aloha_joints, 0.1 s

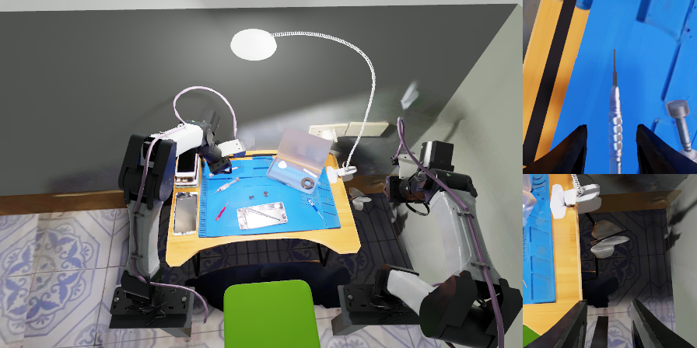R joints -13 60 52 -53 -7 -12, 252 -348 177, 49 1 -87, 1 -100 -1, 31. L joints -16 126 90 -39 19 51, 433 130 29, 14 -38 -91, -93 -36 0, 35. Camera -179 45 891, 56 -3 -83, -2 -100 3
[-0.274, 2.196, 1.565, -0.687, 0.335, 0.887, 0.40, -0.232, 1.046, 0.906, -0.932, -0.127, -0.214, 0.35]

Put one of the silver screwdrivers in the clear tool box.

[-0.269, 2.206, 1.550, -0.664, 0.361, 0.900, 0.39, -0.232, 1.046, 0.906, -0.932, -0.127, -0.214, 0.34]
